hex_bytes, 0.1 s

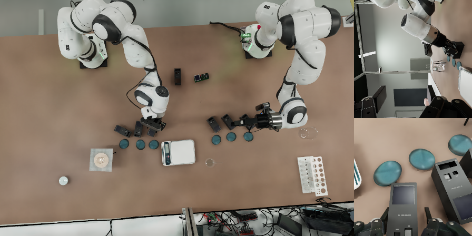R -144 1505 98, -21 86 -47, -91 0 41, 57. L 291 1238 106, -100 0 -9, 0 100 0, 68. Camera 1525, 0 99 11, 100 0 0

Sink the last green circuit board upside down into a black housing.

7FD7FC7DA800800800592800800800800800800370
